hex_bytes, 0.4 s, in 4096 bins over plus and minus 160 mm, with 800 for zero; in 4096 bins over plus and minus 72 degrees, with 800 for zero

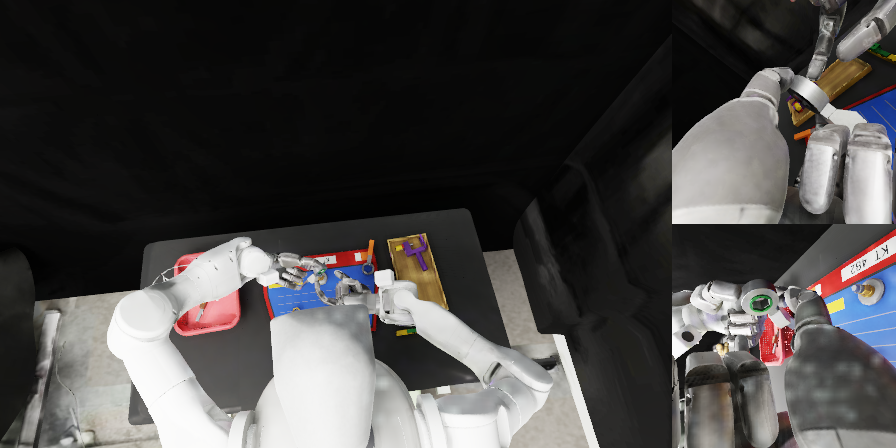R -28 1050 332, -61 13 78, 75 42 51, 60, tips -57 -59 199, -54 -132 199, -26 -77 96, -8 -80 90, 10 -87 79. L -56 1058 356, 97 -4 -23, 3 100 -7, 37, tips -49 73 195, -48 121 196, -25 79 99, -6 81 93, 14 87 83. Camera 1295, -1 90 43, 100 1 0

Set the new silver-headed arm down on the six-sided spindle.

7ED7E78EA8057F08075918008008008008008008008008008008008008008008008007FB802800800800FFF800800800800800800800800800800800800800800800
